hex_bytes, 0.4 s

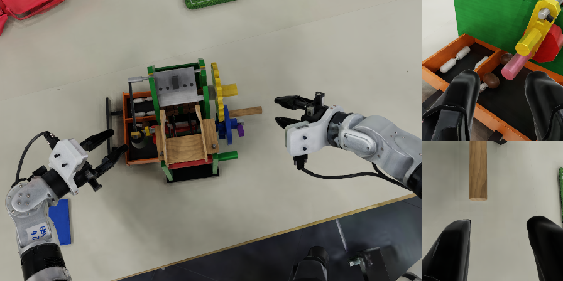R 125 745 248, -71 55 44, -11 -70 70, 33. L -170 748 191, 71 24 66, 68 1 -74, 25. Camera 835, 0 97 25, 100 0 0

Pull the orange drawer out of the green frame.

80080080080080080094C7FB8147FE7FE808809B2B
